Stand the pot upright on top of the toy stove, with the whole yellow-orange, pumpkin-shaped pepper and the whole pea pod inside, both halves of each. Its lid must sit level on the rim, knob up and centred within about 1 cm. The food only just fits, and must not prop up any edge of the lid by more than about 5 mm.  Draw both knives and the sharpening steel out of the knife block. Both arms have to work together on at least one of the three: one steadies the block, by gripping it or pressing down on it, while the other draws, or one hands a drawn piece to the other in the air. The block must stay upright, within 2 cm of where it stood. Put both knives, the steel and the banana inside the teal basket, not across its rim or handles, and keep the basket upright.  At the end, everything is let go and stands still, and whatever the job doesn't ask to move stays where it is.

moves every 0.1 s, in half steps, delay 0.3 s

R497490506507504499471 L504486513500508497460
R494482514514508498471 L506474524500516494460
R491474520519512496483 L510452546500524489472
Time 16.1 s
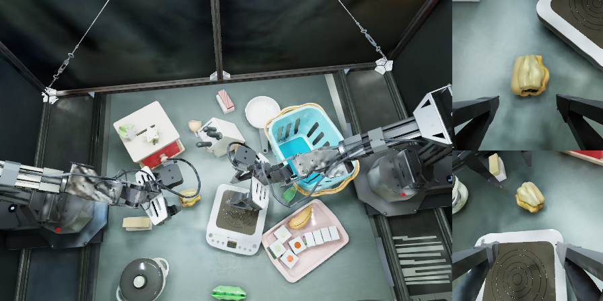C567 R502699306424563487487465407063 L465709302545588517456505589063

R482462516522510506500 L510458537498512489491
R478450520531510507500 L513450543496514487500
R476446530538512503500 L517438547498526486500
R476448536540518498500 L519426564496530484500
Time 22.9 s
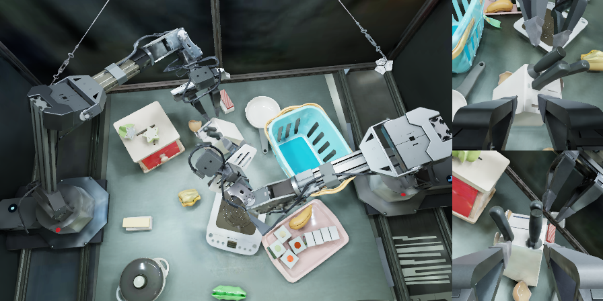C567 R494684336457543579441553439034 L492685354538570439587497550022

R496478501501500507500
R494478500501500507500
R494478500501502507500
R496478501501502507500
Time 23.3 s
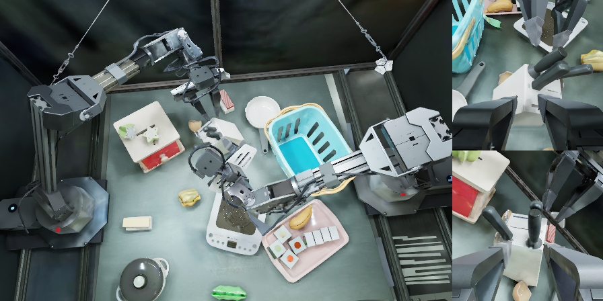C567 R494684336457543579441553439034 L492685354538570439587497550022

R496478501501500507500
R494478500501500507500
R494478500501502507500
R496478501501502507500
R496478501501500507500
R494478500501500507500
R494478500501502507500
R496478501501502507500
R496478501501500507500
R494478500501500507500
R494478500501502507500
R496478501501502507500
R496478501501500507500
R494478500501500507500
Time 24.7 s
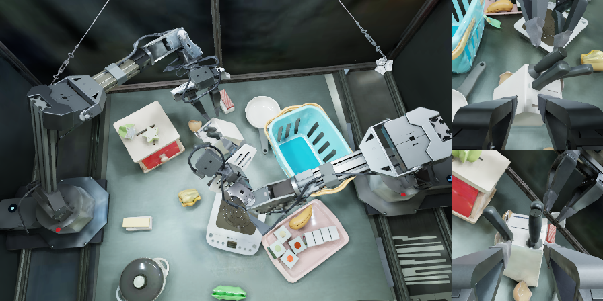C567 R494684336457543579441553439034 L492685354538570439587497550022

R494478500501502507500
R496478501501502507500
R496478501501500507500
R494478500501500507500
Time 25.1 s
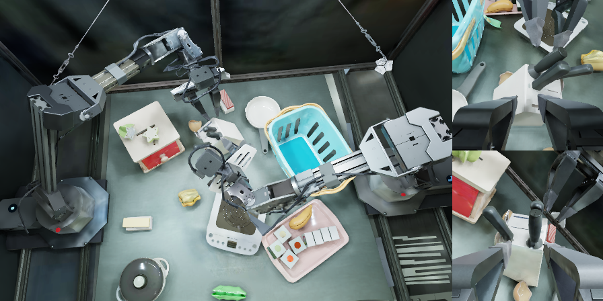C567 R494684336457543579441553439034 L492685354538570439587497550022

R494478500501502507500
R496478501501502507500
R496478501501500507500
R494478500501500507500
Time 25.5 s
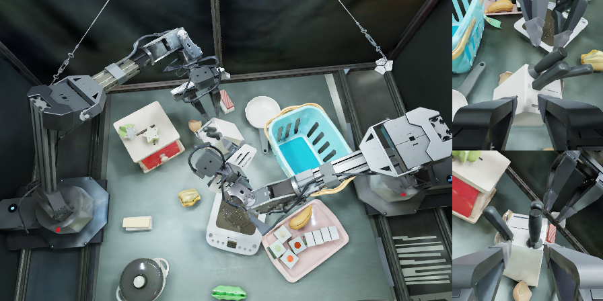C567 R494684336457543579441553439034 L492685354538570439587497550022

R494478500501502507500
R496478501501502507500
R496480501501502507500
R494478500501500507500
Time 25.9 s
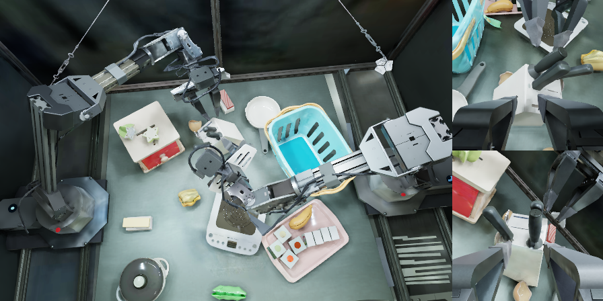C567 R494684336457543579441553439034 L492685354538570439587497550022

R494478500501500507500
R494478500501502507500 L499514496497500503500
R494478500501502507500 L500528489494502505500
R496480501501502507500 L500536486494502505500
R494480500501500507500 L501544483494502505500
R494478500501500507500 L500546486496502504500
R494478500501500507500 L498544489
R494478500501502507500 L495542491
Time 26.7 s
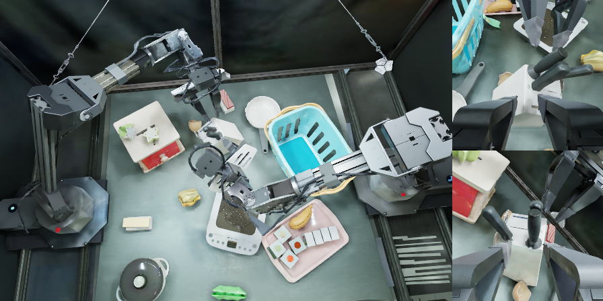C567 R494684336457543579441553439034 L492687353537570439587497550022

R494478500501502507500 L495540491496502504500
R496480501501502507500 L493536493
R494480500501500507500 L496532496
R494478500501500507500 L497530497497500503500
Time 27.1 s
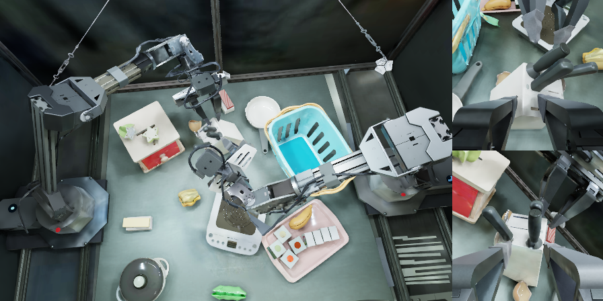C567 R494684336457543579441553439034 L492690352537570439587497549022

R494478500501500507500 L497528497
R494478500501502507500 L496524498499500501500
R494478500501502507500 L494518497
R496480501501502507500 L493514498
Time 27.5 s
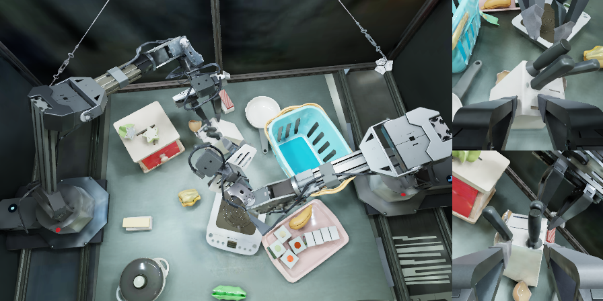C567 R494684336457543579441553439034 L492691352538570439587496549022

R494480500501500507500 L494514497
R494478500501500507500 L494516497
R494478500501500507500 L494516497
R494478500501502507500 L494516497
R494478500501502507500 L494516497
R496480501501502507500 L494516497
R494480500501500507500 L494516497
R494478500501500507500 L494516497
R494478500501500507500 L494516497
R494478500501502507500 L494514497
R494478500501502507500 L494512497
R496480501501502507500 L496512498
R494480500501500507500 L497512497
R494478500501500507500 L497512497
R494478500501500507500 L496512498
R494478500501502507500 L496512498
R494478500501502507500 L496512498
R496480501501502507500 L497512497
R494480500501500507500 L497512497
R494478500501500507500 L496512498
R494478500501500507500 L496512498
R494478500501502507500 L496512498
R494478500501502507500 L497512497
R496480501501502507500 L497512497
R494480500501500507500 L496512498
R494478500501500507500 L496512498
R491480505501500507500 L496512498
R488482511501502507500 L497512497
R487484515503502506500 L497512497
R484486518503502506500 L496512498
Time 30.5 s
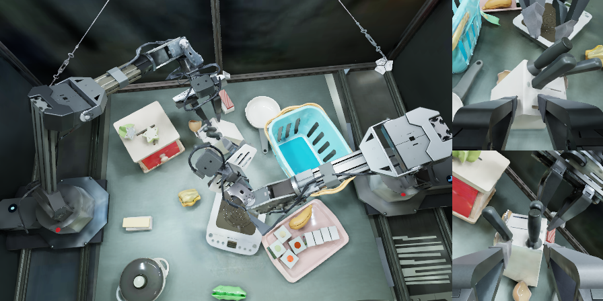C567 R494684336457543579441553439034 L492691352538569439587495549022

R487482515503502506500 L496512498
R490476510501502507500 L496512498
R493472504501500507500 L497512497
R494474503501500507500 L497512497
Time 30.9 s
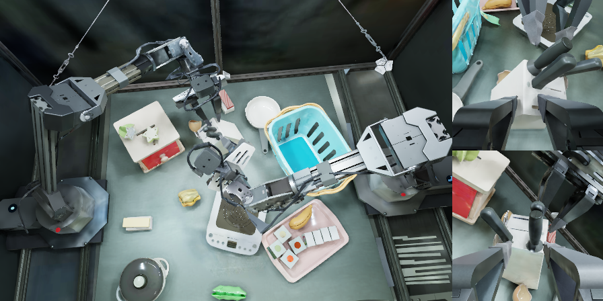C567 R493685338457543579441553439034 L492691352538569439587495549022

R494472503503500509500 L496512498
R496472504503500509500 L496512498
R496474504501500507500 L496512498
R497476503501502507500 L497512497
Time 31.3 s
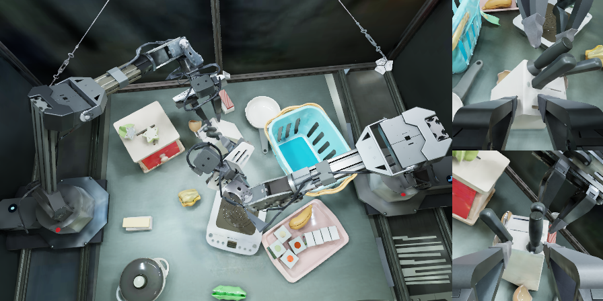C567 R493685338457543579441553439034 L492691352538569439587495549022

R498476504501502507500 L497512497
R498474504501502507500 L496512498
R498476504501502507500 L496512498
R498476504501502507500 L497512497
R498474504501502507500 L497512497
R498474504501502507500 L496512498
R498474504501502507500 L496512498
R498476504501502507500 L496512498
R498474504501502507500 L497512497
R497476503501502507500 L497512497
R497476503501502507500 L497512497
R496476501501500507500 L496512498
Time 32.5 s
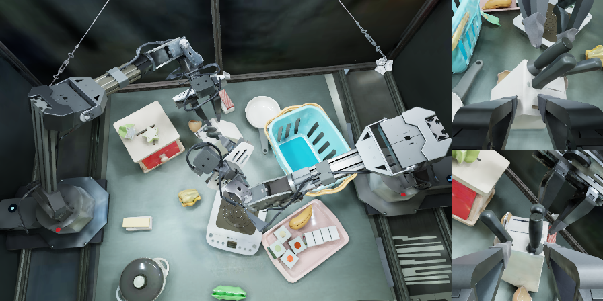C567 R493685338457543579441553439034 L492691352539569439587495549022

R496478501501500507500 L496512498
R496478501500500506500 L496512498
R496478504500500506500 L497512497
R496478501500500506500 L497512497
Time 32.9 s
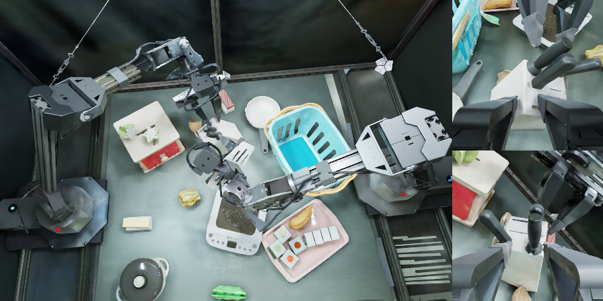C567 R493685338457542580441553439034 L492691352539569439587495549022

R497478503500502506500 L496512498
R497478503500502506500 L496512498
R497478503501502507500 L497512497
R497478503501500507500 L497512497
R496478501500500506500 L496512498
R496478501 L496512498
R497478503 L496512498
R497478503500502506500 L497512497
R497478503500502506500 L497512497
R494480508 L497512497
R491480514501500507500 L496512498
R491480517501502507500 L496512498
R491480511 L496512498
R493480504 L497512497
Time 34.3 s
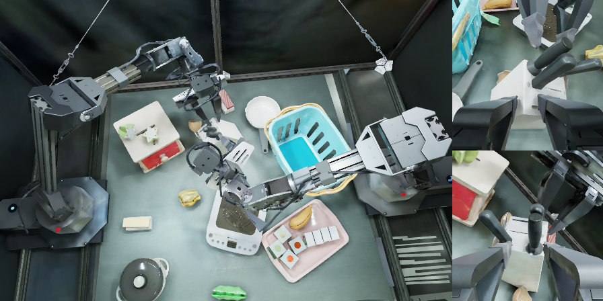C567 R493685339457543579441553439034 L492691352539569439587495549022

R493480501 L497512497
R493480501 L497512497
R493482501 L496512498
R493482501 L496512498
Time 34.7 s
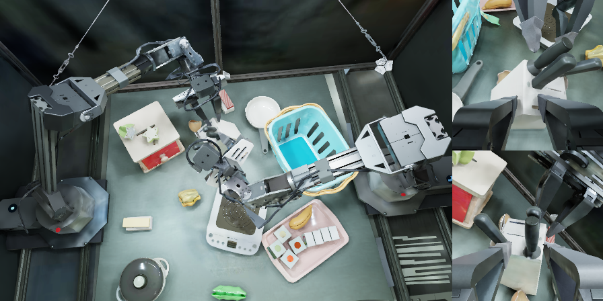C567 R492685340457542580440553440034 L492691352539569439587495549022

R493482501 L496512498
R493482501 L497512497
R493482501 L497512497
R496484501 L496512498
R497488500 L496512498
R499492501 L496512498
R499492501 L497512497
R499494501 L497512497
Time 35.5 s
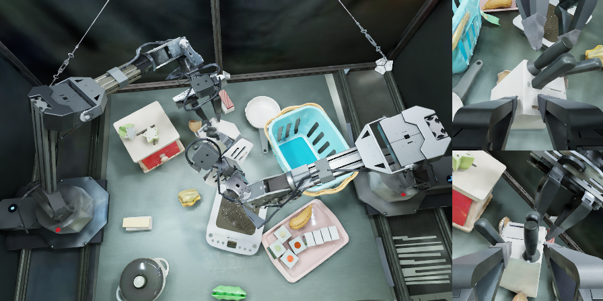C567 R492683340456541580439552440034 L492691352539569439587495549022

R499494501 L497512497
R499494501 L496512498
R499494501 L496512498
R499494501 L496512498
R500494500 L497512497
R500494500 L497512497
R500494500 L496512498
R500494500 L496512498
R500496500 L496512498
R500496500 L497512497
R500496500 L497512497
R500496500 L496512498
R500496500 L496512498
R497502506 L496512498
R493508512501502499500 L497512497
R491502517501502501500 L497512497
R494502520503502503500 L496512498
R495510513 L496512498
R497512506 L496512498
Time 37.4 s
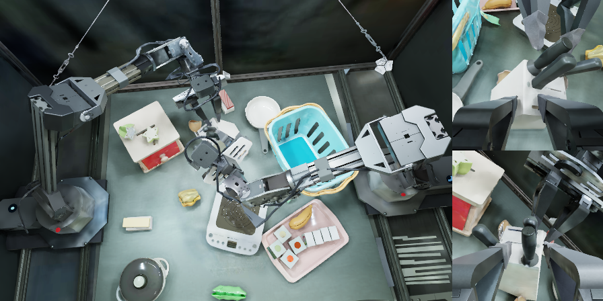C567 R491682342456540580437550441034 L492691352539569439587495549022

R497514500500500497466 L497512497
R499514499500500497466 L497512497
R499516499502500496480 L496512498
R500516500502500496485 L496512498
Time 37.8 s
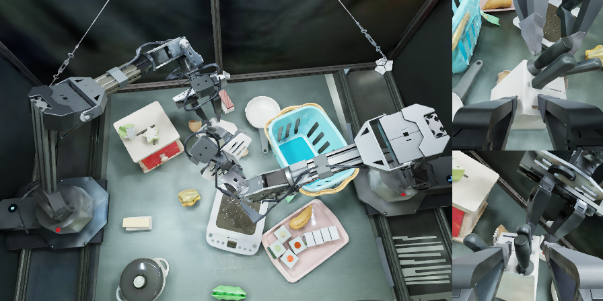C567 R490681343456539581436550441020 L492691352539569439587495549022

R499516499502500496485 L496512498
R499516499502500496485 L496512498
R493508496501498499490 L497512497
R486498494499498501490 L497512497
R478484488 L496512498
R474474484500498503490 L496512498
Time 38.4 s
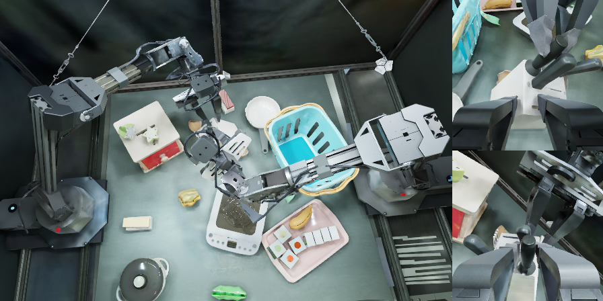C567 R490680343456539581436549442015 L492691352539569439587495549022

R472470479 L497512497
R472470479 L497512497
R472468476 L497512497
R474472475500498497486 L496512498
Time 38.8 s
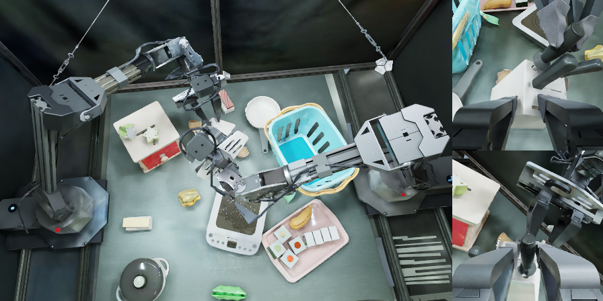C567 R487674342455538581433546441015 L492691352538569439587495549022

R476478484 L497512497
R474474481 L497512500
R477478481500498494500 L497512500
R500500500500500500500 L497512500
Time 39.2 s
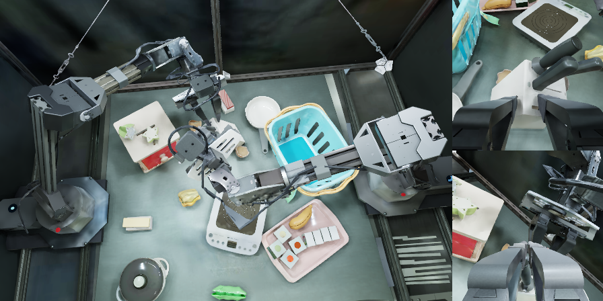C567 R482666339455537581433546441000 L492691352539569439587495549022

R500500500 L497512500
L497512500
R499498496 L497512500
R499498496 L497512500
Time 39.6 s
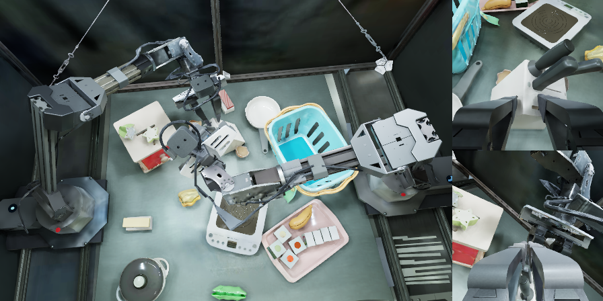C567 R481662339455537581432545442000 L492691352539569439587495549022

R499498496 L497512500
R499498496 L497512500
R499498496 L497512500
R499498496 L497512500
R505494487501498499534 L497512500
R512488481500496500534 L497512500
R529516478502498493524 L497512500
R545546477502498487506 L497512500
